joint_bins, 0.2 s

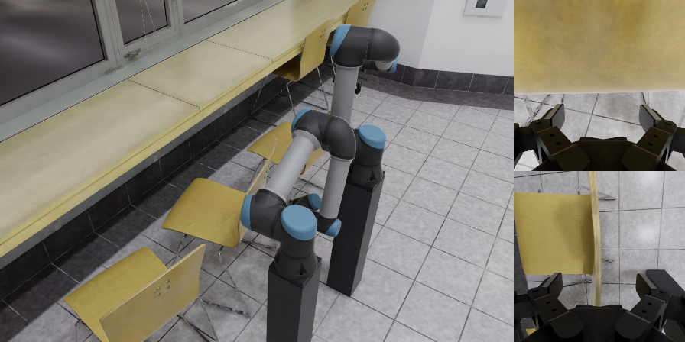R joints -252 -88 121 -126 -82 21, 300 -681 156, 15 0 -99, -99 6 -15, 85. L joints -266 -20 125 -183 -38 -105, 351 -39 -221, 78 18 -60, 22 -97 0, 85. Camera -466 1230 1249, 44 -65 -62, -83 -56 0

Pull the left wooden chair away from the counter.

131 142 135 106 128 131 255 128 128 128 128 128 128 255
